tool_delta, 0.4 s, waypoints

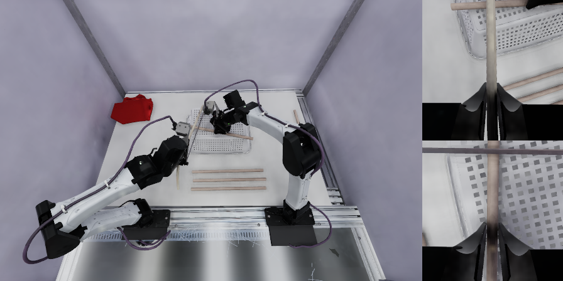R 11 736 495, -68 71 17, 24 -1 97, 14. L -116 652 342, 23 56 80, 96 1 -28, 10. Camera 860, -1 86 51, 100 2 0

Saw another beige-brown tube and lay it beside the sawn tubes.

R500500500500500500486 L541504560509500494490
